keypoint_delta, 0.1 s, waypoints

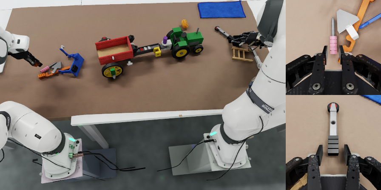R 544 901 822, -49 65 58, 76 1 64, 45. L -543 836 599, 17 97 17, 71 0 -71, 26. Camera 914, 0 90 44, 100 0 0

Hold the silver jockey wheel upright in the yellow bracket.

R499496499497500497504499503 L500500500503500497496500503
